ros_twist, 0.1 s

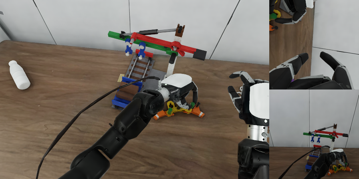R 529 -304 190, 76 26 -60, 61 7 79, 23, tips -8 133 177, -5 177 172, -12 129 110, -34 125 105, -51 127 109. L 500 -211 61, -39 -58 -71, 78 -62 8, 12, tips 50 140 168, 46 173 161, 41 132 105, 62 128 97, 78 128 96. Camera 170 -50 759, 46 6 -88, 12 -99 -1

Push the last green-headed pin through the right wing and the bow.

right_twist: {linear: {x: 0.000, y: 0.000, z: 0.000}, angular: {x: 0.00, y: 0.00, z: 0.00}}
right_gripper: {position: 0.027}
right_thumb: {thumb_x: 0.000, thumb_y: 0.000, thumb_z: 0.000}
right_index: {index_x: 0.000, index_y: 0.000, index_z: 0.000}
right_middle: {middle_x: 0.000, middle_y: 0.000, middle_z: 0.000}
right_ring: {ring_x: 0.000, ring_y: 0.000, ring_z: 0.000}
right_little: {little_x: 0.000, little_y: 0.000, little_z: 0.000}
left_twist: {linear: {x: 0.000, y: 0.000, z: 0.000}, angular: {x: 0.00, y: 0.00, z: 0.00}}
left_gripper: {position: 0.000}
left_thumb: {thumb_x: 0.000, thumb_y: 0.000, thumb_z: 0.000}
left_index: {index_x: 0.000, index_y: 0.000, index_z: 0.000}
left_middle: {middle_x: 0.000, middle_y: 0.000, middle_z: 0.000}
left_ring: {ring_x: 0.000, ring_y: 0.000, ring_z: 0.000}
left_little: {little_x: 0.000, little_y: 0.000, little_z: 0.000}
